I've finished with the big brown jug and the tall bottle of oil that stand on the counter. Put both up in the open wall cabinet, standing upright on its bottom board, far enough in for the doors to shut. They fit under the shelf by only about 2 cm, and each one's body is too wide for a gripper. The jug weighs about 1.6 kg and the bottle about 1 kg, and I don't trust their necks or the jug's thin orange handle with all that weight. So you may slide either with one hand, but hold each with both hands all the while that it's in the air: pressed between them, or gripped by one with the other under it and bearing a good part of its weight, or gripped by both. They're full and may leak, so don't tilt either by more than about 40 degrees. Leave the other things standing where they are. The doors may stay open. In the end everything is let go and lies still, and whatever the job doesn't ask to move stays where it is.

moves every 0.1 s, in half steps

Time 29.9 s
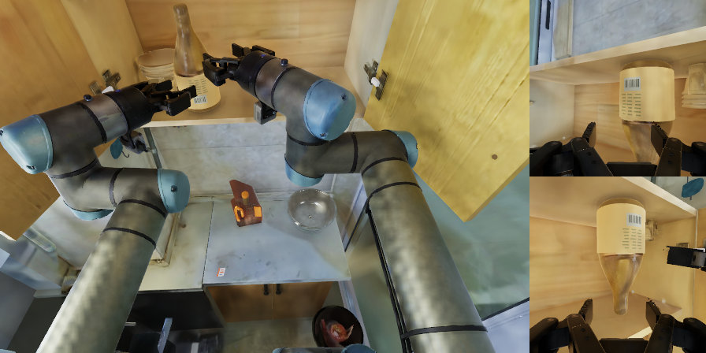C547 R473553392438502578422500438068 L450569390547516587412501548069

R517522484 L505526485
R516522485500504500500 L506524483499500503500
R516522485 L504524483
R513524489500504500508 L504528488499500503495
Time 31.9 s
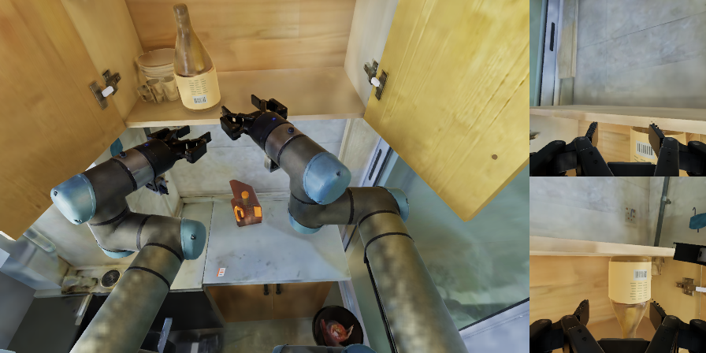C547 R480580386445503584416500445076 L455598385547519586412500548064

R506530498500504500506 L504532500498500501492
R504530499500502500506 L504532499498500501493
R504530499 L504532499
R504532500500502500500 L504534499
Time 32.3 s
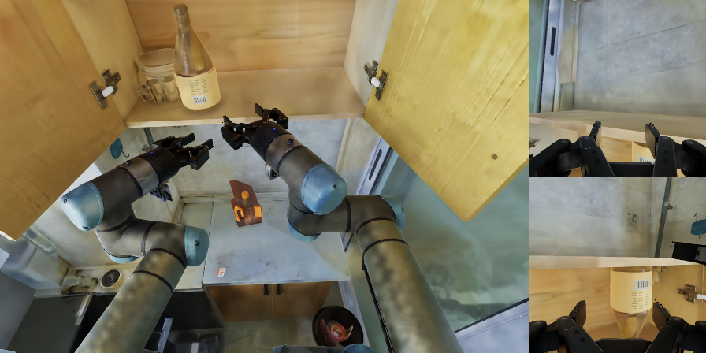C547 R481585386446503584416500446082 L455604384547520586412500548057

R504532500 L504534500
R504534500500504500500 L504532500498500501500
R504534499 L504532500
R504534500 L504532499
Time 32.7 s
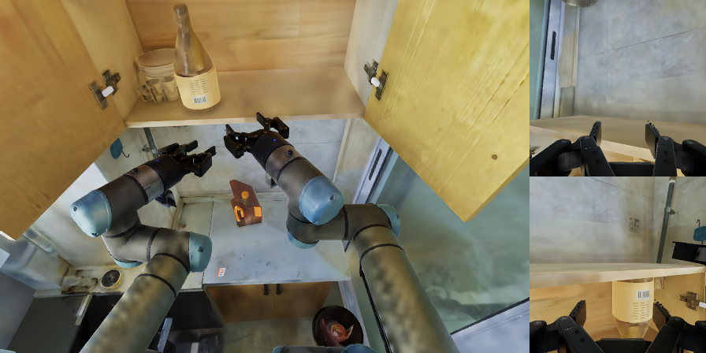C547 R481591386448503585415501448082 L456610384547521586412501548057

R504532500498502501500 L504532500
R503532503 L503532501498500501500
R503532501 L503532503
R503534503500502500500 L503534501
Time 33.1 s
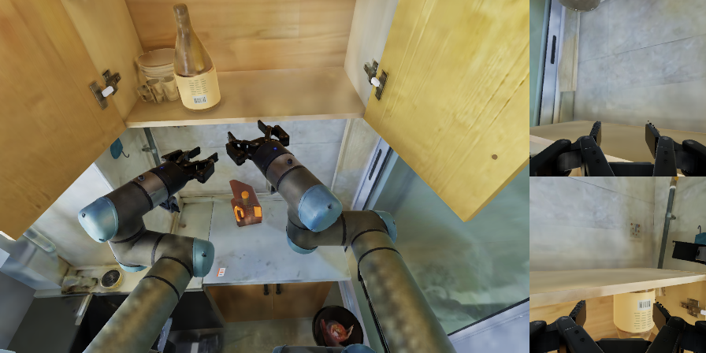C547 R482597386449503586414500449082 L457615384547521586412501548057

R503534501 L504534500
R505532502500504500500 L503534501
R503532501 L503532501499500503500
R503532503500502500505 L501532504499500503495
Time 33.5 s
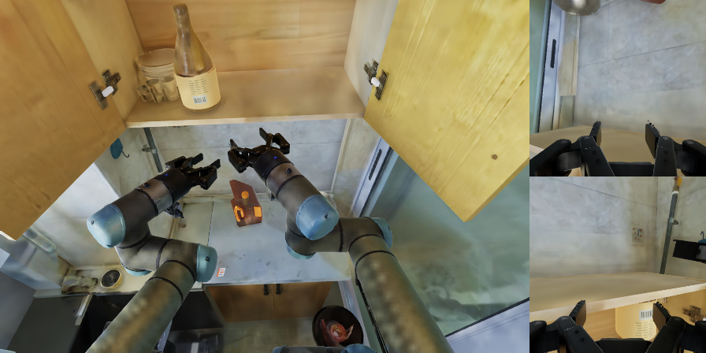C547 R483602386450503587413500450082 L457621384547522586412501548057

R501534504498502501505 L503532503498500501495
R500534504498502501505 L501534504498500501495
R500534506 L501534504
R500534506 L500532504
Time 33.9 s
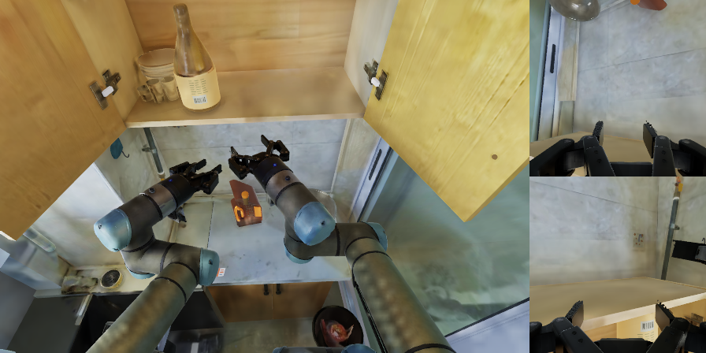C547 R483609386451503587413500451087 L457628385546523586412500548052

R502532506500502500500 L502532506
R501532504 L501532504
R500532504 L501534504
R499534507 L500532504
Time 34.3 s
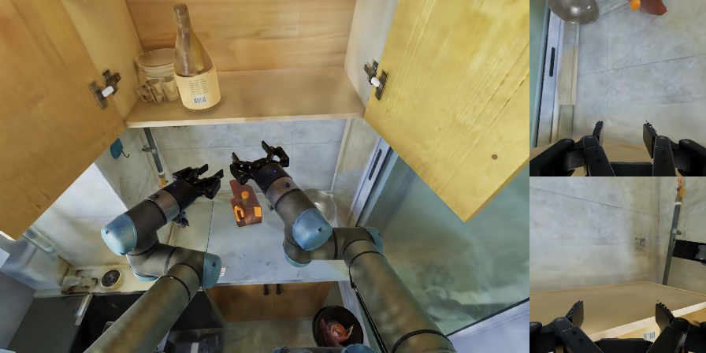C547 R483614387452503588412500452087 L458633386546523586412500548052

R499534509499502498500 L500532506
R499534509 L499532509498500501500
R499532507 L499532509
R499532509 L499532507
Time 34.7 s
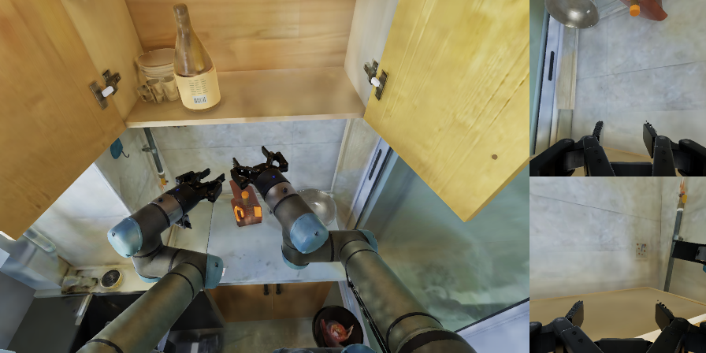C547 R483620388452504588412501452087 L458639387546524585412500548052

R499532509 L499532507
R497534510 L499534507
R497534508498502501500 L499532507498500501500
R497532510 L499532507
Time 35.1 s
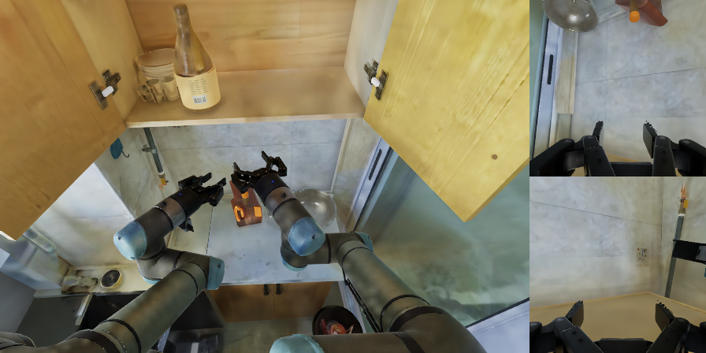C547 R482626390453504588412501453087 L458645388546524585412500548052

R497532510 L499530509
R498532512 L497532510
R497534510 L497532510
R497532510 L497532510498502501500
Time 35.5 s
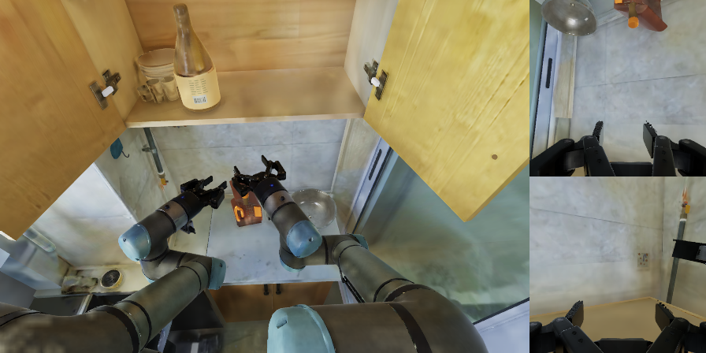C547 R482632392453504588412500453087 L457651390546524585412500548052

R496532510 L499532509
R496532512 L497530510
R496534512500502500500 L497530510
R497532510 L497532510
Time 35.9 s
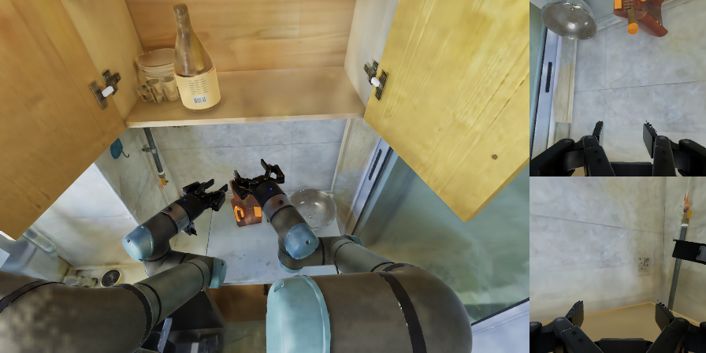C547 R481637394454504589411501454087 L457656392547525585412501548052

R496532510 L497532510
R497532510 L497530510
R496534512 L497530510499500503500
R498532512 L499532509
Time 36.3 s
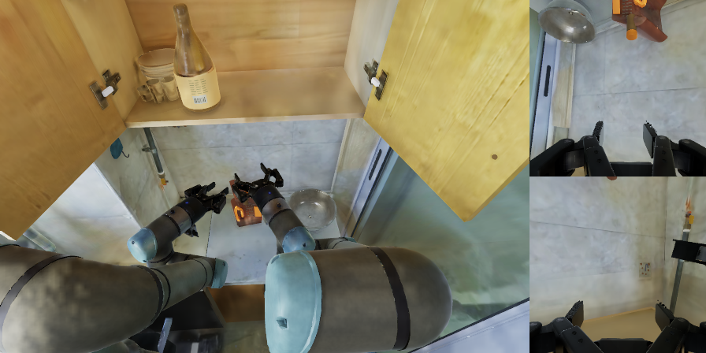C547 R481643395454504589411501454087 L457662393547526585412500548052

R496532512 L497532510
R496530510 L497532510
R496530510 L497530510
R498530512 L497530510
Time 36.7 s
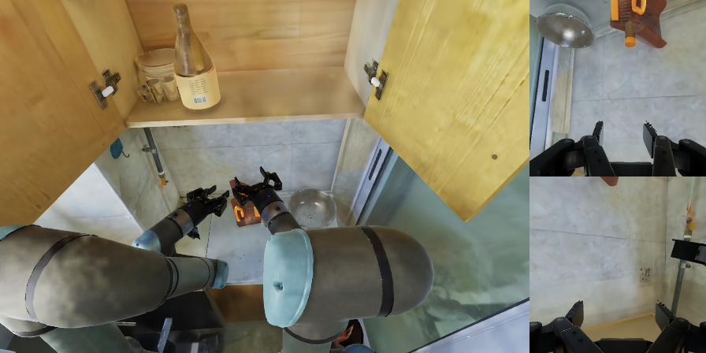C547 R480648397454504589411501454087 L457667395547526585412500548052

R498530512 L497530510498502501500
R496532512 L497530510
R496532512 L498528512
R496530512500502500500 L498530512
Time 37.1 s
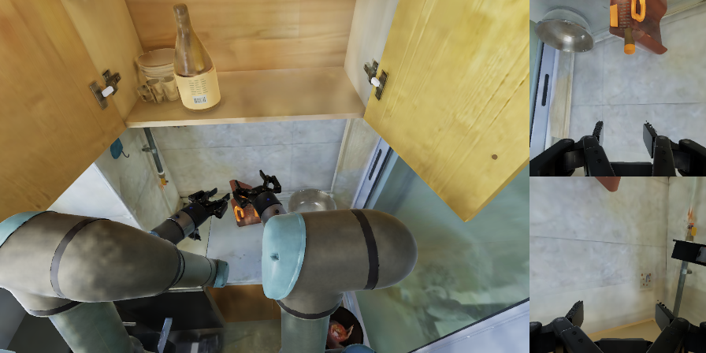C547 R479655399454504589411501454087 L456673397547527584413500549052

R496530512 L498530512
R496530512 L497530510
R496532512 L497530510
R496530512 L497530510
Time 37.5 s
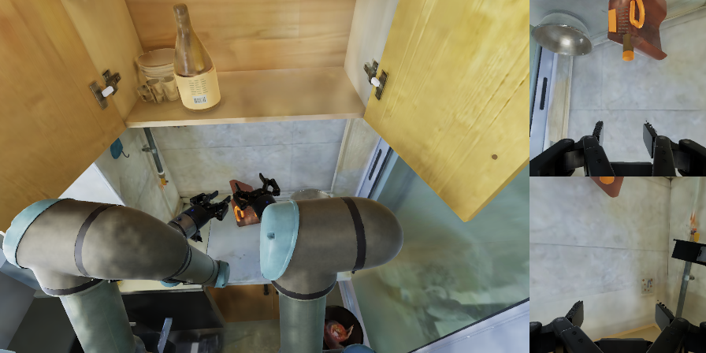C547 R479660401455504589411501455087 L456679398547527584413500549052

R496530512 L498530512498502501500
R498530512 L498530512
R497532510 L498530512
R496532512 L497530510
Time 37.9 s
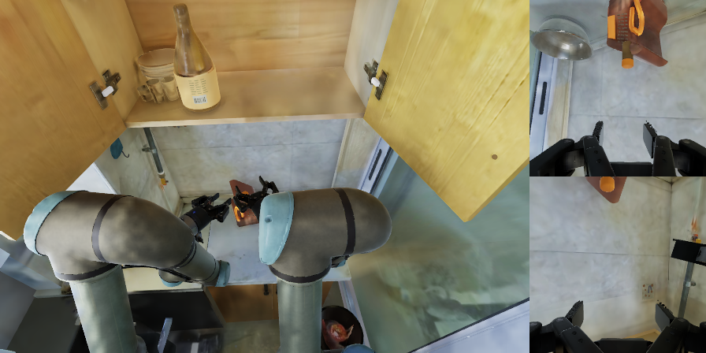C547 R478666403455504589411501455087 L456685400548528583413501550052

R496532512502502499500 L497530510
R496530512 L497530510
R496530510 L497530510
R496530512 L497530510498502501500
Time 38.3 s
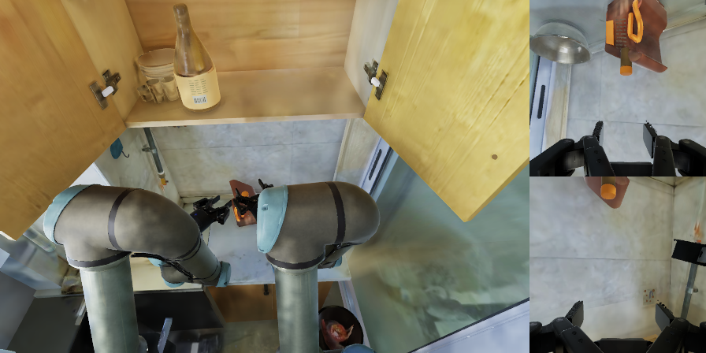C547 R478672404455504589411501455087 L455690401548528583413501550052

R496532512 L498532512
R496532512 L498532512
R496532510 L498532512
R497532510501500497500 L497530510
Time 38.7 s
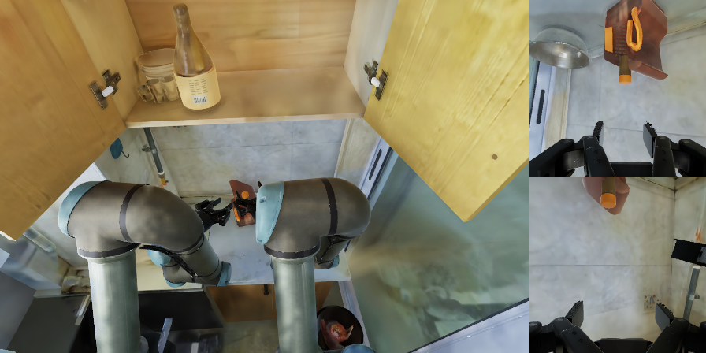C547 R477677406455504589411501455087 L455696403549529583414501551052

R498532512 L497530510
R496532512 L497530510501502502500
R496532512 L497530510
R496532510 L497530510
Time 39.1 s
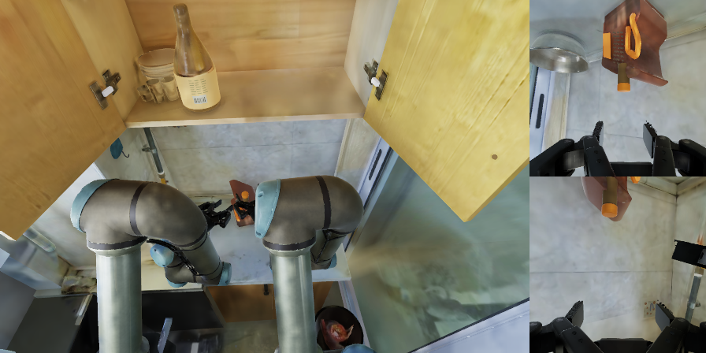C547 R476682408455504589411503455087 L455701405549529582414500551052

R498532512 L497532510498502501500
R496532512 L498532512
R496532512 L498532512
R496532512501500497500 L497532510
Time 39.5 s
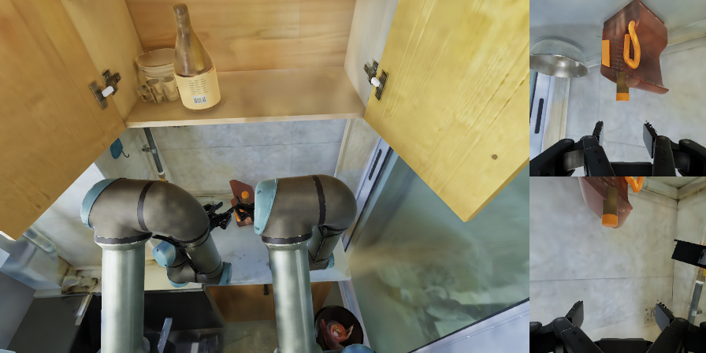C547 R476688410455504589411503455087 L455707406550530581415500552052

R496532510 L497530510
R496532510 L497530510
R496532510 L498530512500502500500
R498532512 L497532510
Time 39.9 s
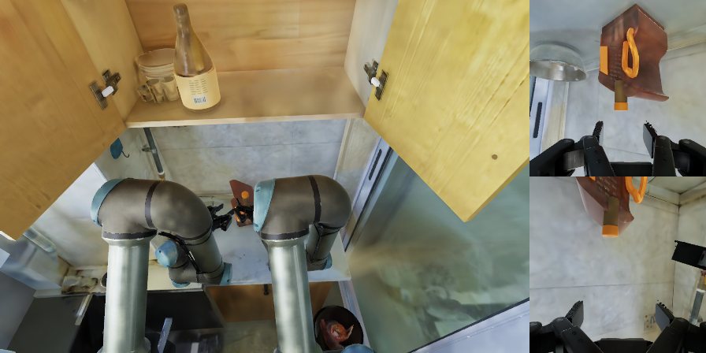C547 R475694412455504589411504455087 L454713408550530581415500552052

R498532512 L497530510498502501500
R498532512 L497530510
R496532512501500497500 L497532510498502501500
R496532510 L497534510
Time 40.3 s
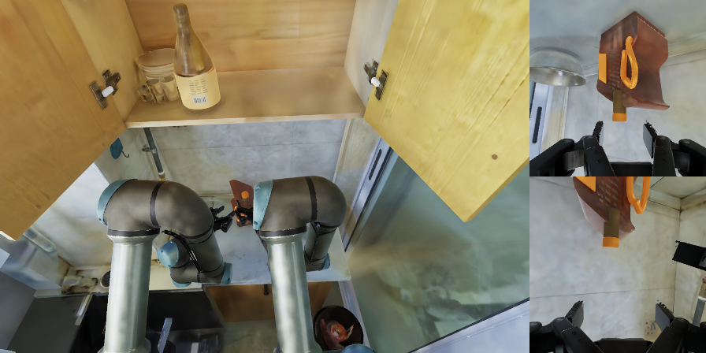C547 R475700414455504589411505455087 L454719410551531580415501553052

R496532510 L497532510
R497532510 L497530510501502502500
R496532512 L497530510
R496532512 L497530510
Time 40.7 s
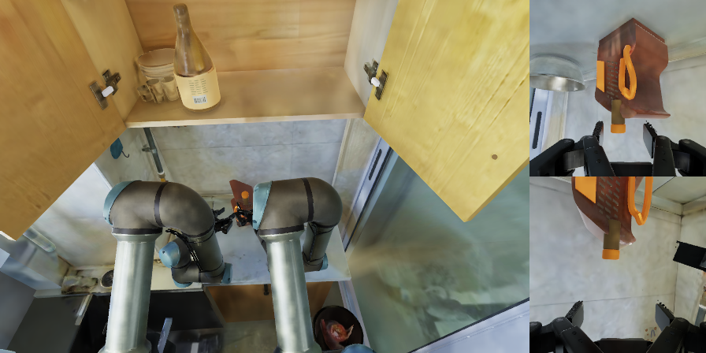C547 R474706416455504589411505455087 L454724411552531580416500554052

R496532510501500497500 L497532510500502500500
R497532510 L497532510
R497532510 L497532510
R496532512 L497530510498502501500
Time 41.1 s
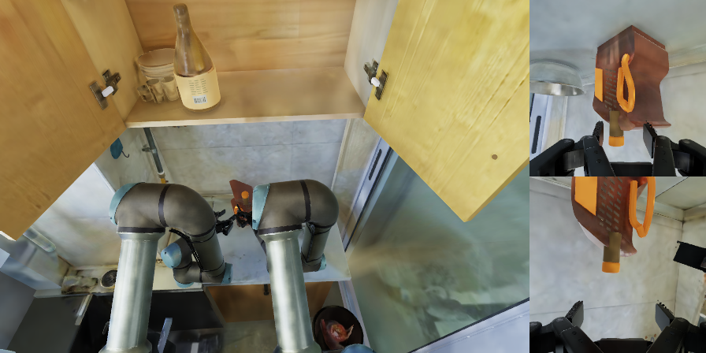C547 R473711417455504589411506455087 L454730413552531579417500555052

R496532510 L497530510
R496532510 L497532510
R497532510501500497500 L499532509
R499522507 L499520507
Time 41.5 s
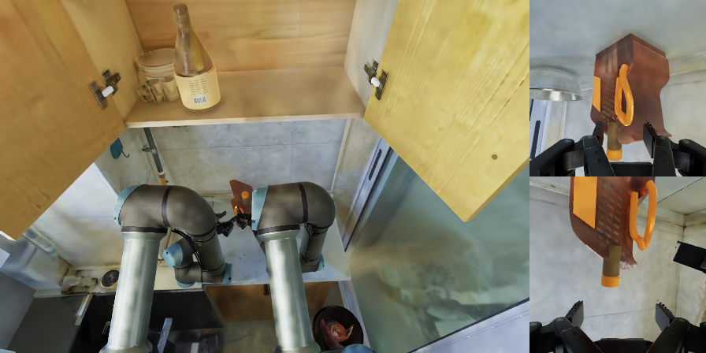C547 R473717419455504589411507455087 L453735415553532579417500556052

R499518507 L499518507500502500500
R499518507 L499518507
R497524508 L499524507
R497522508 L498522505
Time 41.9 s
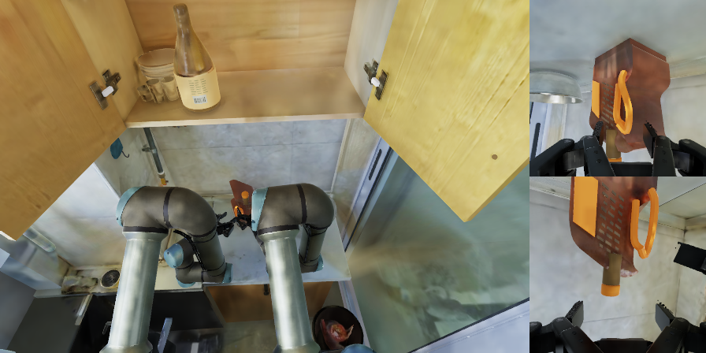C547 R473720420455504589411508455087 L453739416554532578417501556052

R496520506 L498520505
R498518505 L498516505499502503500
R500518504 L498514505
R500514504 L498514505
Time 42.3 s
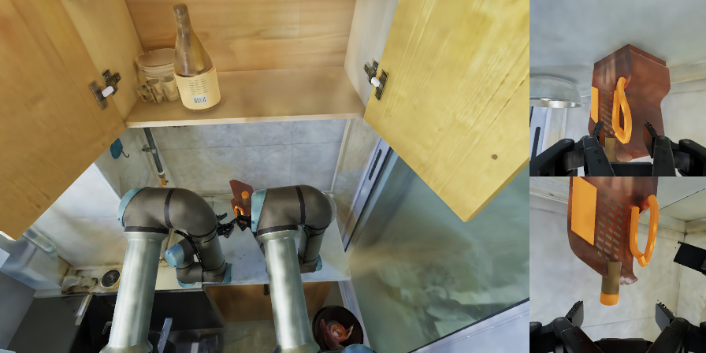C547 R472723421455504589411508455087 L453742417554533577418500557052

R500512504 L498512505
R498512505 L499512503
R498512505 L499510503
R500512504 L499510503
